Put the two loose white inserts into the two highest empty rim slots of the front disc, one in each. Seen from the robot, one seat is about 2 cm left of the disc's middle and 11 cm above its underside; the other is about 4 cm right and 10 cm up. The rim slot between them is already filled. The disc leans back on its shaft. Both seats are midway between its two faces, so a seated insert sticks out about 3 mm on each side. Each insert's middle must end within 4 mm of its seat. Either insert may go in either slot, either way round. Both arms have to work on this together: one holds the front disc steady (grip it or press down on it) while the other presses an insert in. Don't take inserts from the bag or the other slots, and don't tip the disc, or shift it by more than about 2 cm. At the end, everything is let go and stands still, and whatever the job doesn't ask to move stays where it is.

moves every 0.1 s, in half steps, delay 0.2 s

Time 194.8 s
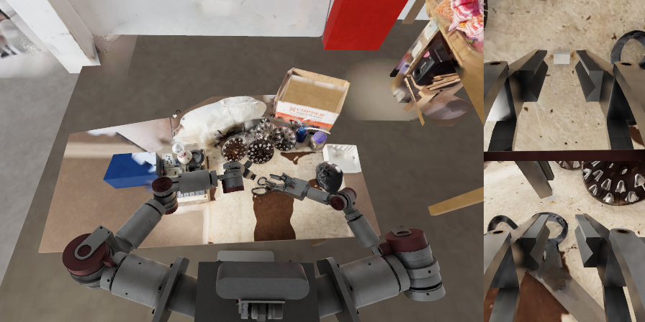C565 R541786358431554549558500582026e643750266 L517792367520594527581500441028e441705317

L508498500491500506500
L508496498494498503500
L509496496e510486500
Le497492505
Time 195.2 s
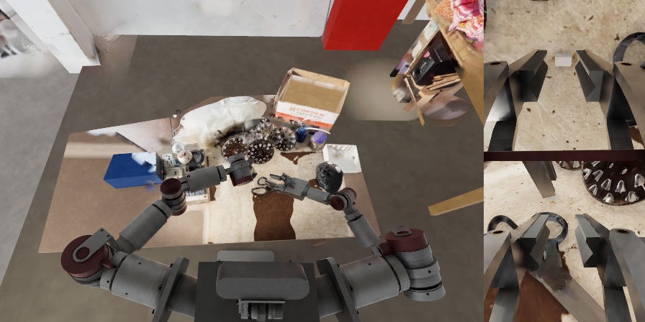C565 R541786358431554549558500582026e643750266 L518792368516596523581500442028e448702315

hold
hold
hold
hold
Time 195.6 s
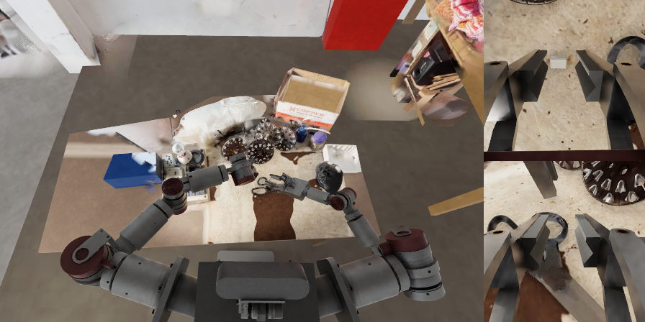C565 R541786358431554549558500582026e643750266 L519791368517596523581500442028e450700314

hold
hold
hold
hold
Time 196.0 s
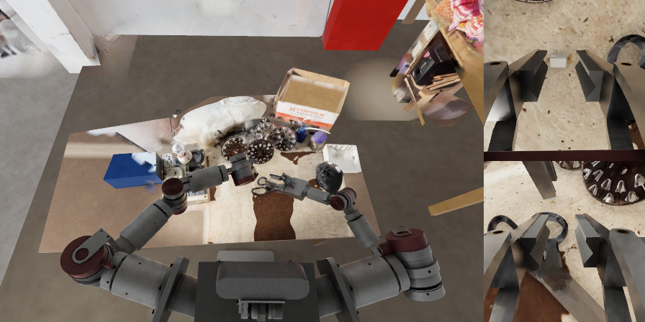C565 R541786358431554549558500582026e643750266 L519791367516596523581500442028e450700314

L500504500
L500506502
L500506502
L500506502498500500500
L500508502e520490488
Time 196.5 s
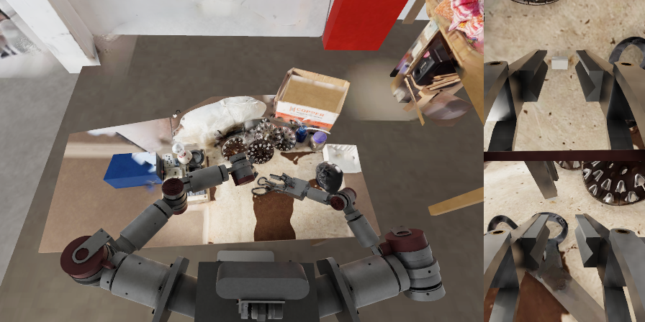C565 R541786358431554549558500582026e643750266 L519792368517596523581500442028e451700314

L504506499
L500502502
L500502502500500502500e520490488
L500504502e527490482
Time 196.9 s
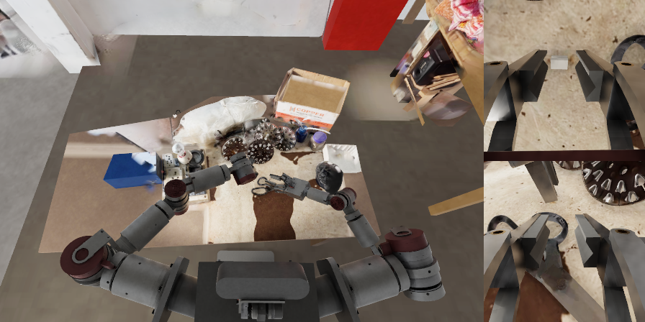C565 R541786358431554549558500582026e643750266 L519793368516596522581499442028e452699313

L504502501
L502504502e520492486
L500506502498498500500e520488488
L500504502e518486490
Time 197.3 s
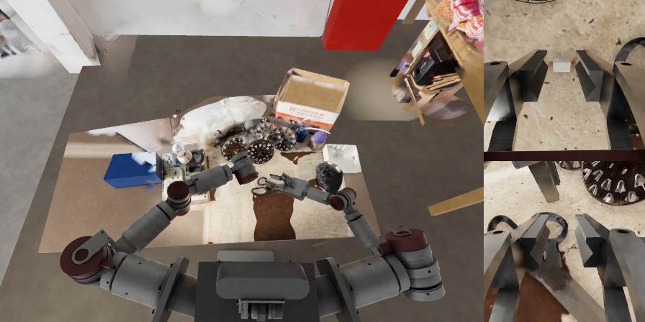C565 R541786358431554549558500582026e643750266 L519794369515596522581500442028e455698311

L502502502
L501502504
L500504502498500502500
Le513490493
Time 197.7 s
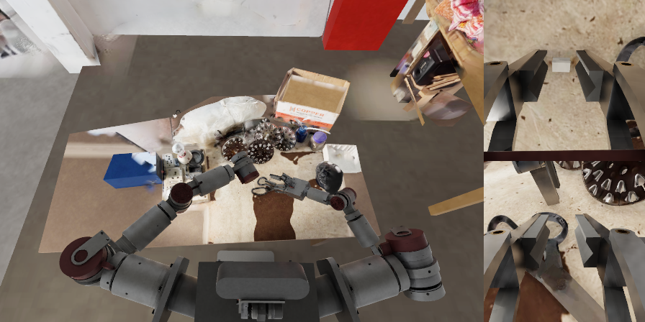C565 R541786358431554549558500582026e643750266 L519795369515596521582500443028e457697309

L500502502498500502495e511490494
L502500502498500502495e509492496
L500500502498500502492
L501500504498500502495
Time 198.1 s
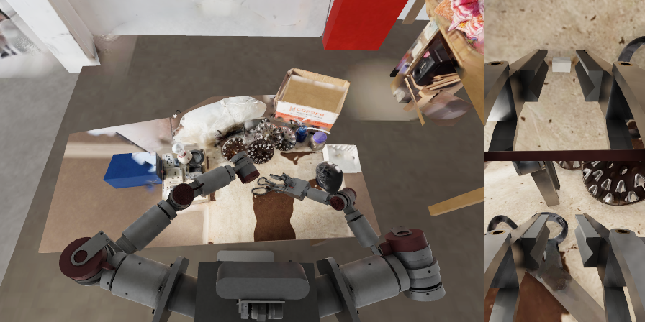C565 R541786358431554549558500582026e643750266 L519795369515597521582500442026e458696309

hold
hold
hold
hold
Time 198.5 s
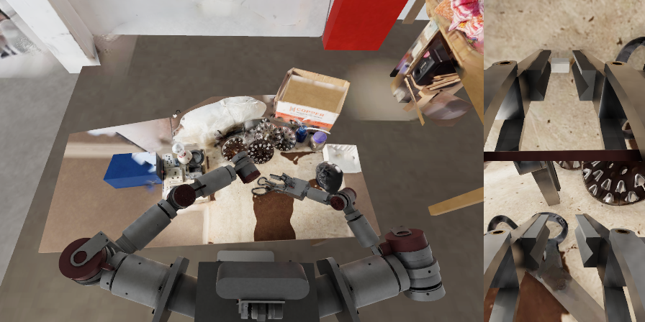C565 R541786358431554549558500582026e643750266 L519795369515597521582500442021e459696308

L500500502498500502495
L500500502498500502495
L500500500498500502495
hold
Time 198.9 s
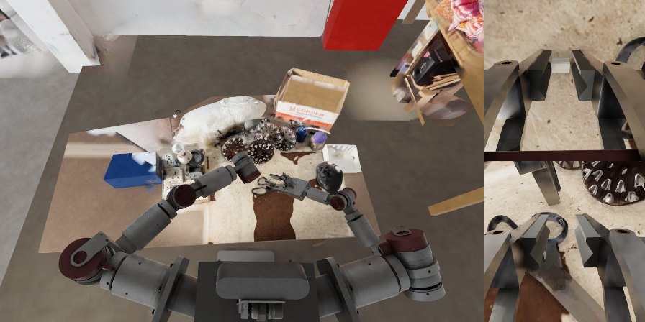C565 R541786358431554549558500582026e643750266 L519795369515597521582500442018e459695308

Le509492496
Le511490494
Le511490494
Le511490496
Le511490496
Le511490496
Le511490494
Le511490496
Le511490496
L500496498505500495500
L500492498511502492500
L500500500500500500500
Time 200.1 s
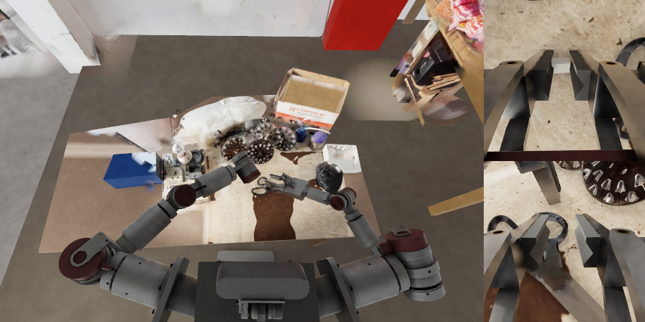C565 R541786358431554549558500582026e643750266 L519795369515596521581500442016e459695308

L500500500500500500500
L501514494
L502512498
L499508496
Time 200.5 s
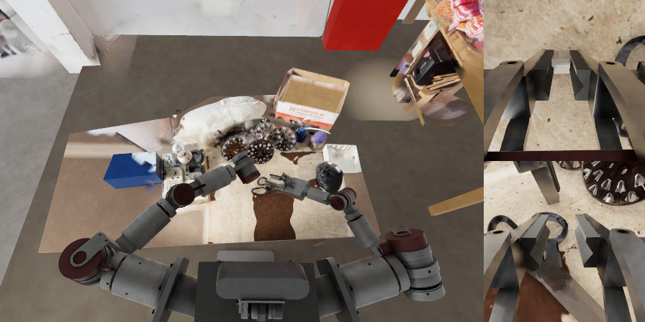C565 R541786358431554549558500582026e643750266 L519795368515597521581500441015e459695309

L500508498
L502512502
L504530501
L502526502
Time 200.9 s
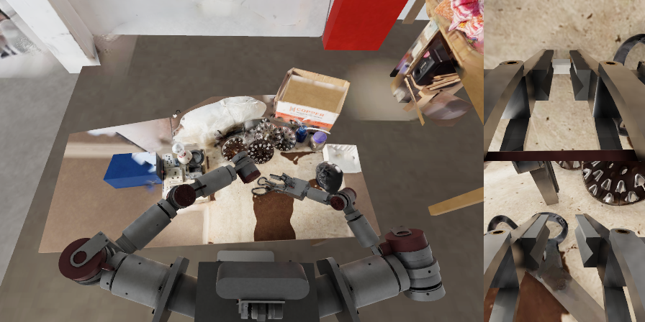C565 R541786358431554549558500582026e643750266 L519795368515597521582500442016e459695308

L498526500
L494524501501504506500
L494522499501504506500
L499520496501506506500
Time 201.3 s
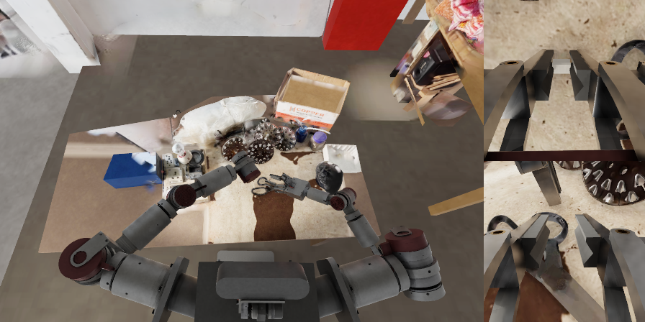C565 R541786358431554549558500582026e643750266 L520795368517597520583497444016e459695308

L499518494501508506500
L505516493501506504500
L508520486501510506500e516498489
L507508493e513494491
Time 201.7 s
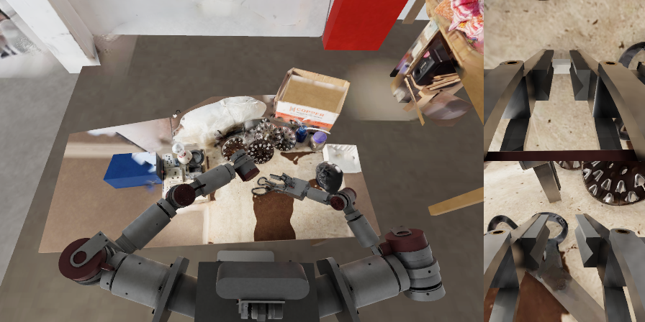C565 R541786358431554549558500582026e643750266 L518795370516597521583499445015e459695309

L505522483499508506500e514500489
L504516489499506504500e511500492
L503514495501506504500e513500491
L502518498503508504500e511502492
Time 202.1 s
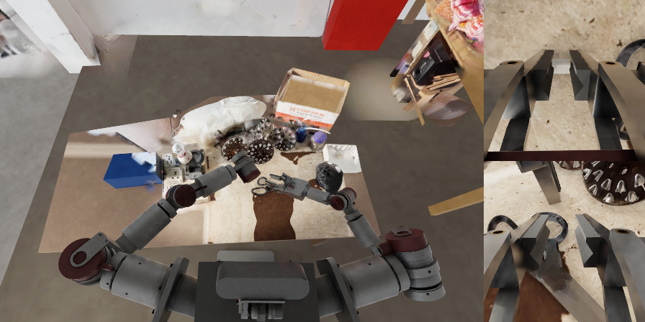C565 R541786358431554549558500582026e643750266 L519795368516597520583498444015e460695308

L504516499503506504500e509502492
L496518511507508505500e509502492
L499516515507508505500e509502492
L500520510507510505500e510504490
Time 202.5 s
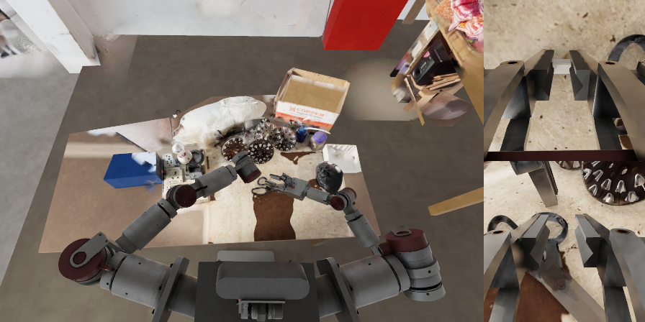C565 R541786358431554549558500582026e643750266 L520795367516597519583497445015e460694308

L503516506505508503500e509504492
L498516521511512506500e510506490
L500514518509510504500e507506493
L498514523511508504500e509504492
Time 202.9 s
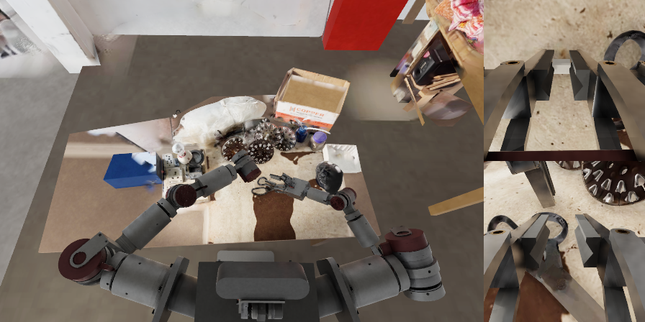C565 R541786358431554549558500582026e643750266 L520795366516597518583497445015e460694308

L503518516511512504500e510506490
L511512504507510503500e510504490
L505512515511512504500e512504489
L501510518511512506500e510506490
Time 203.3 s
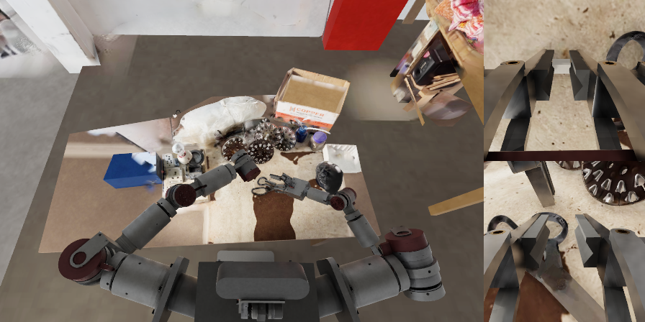C565 R541786358431554549558500582026e643750266 L519795365516597516584495446014e460694309

L501510514509510504500e508506490
L502508502502504502500e509502492
L504508501504506501500e510502490
L506508501504506501500e512502489
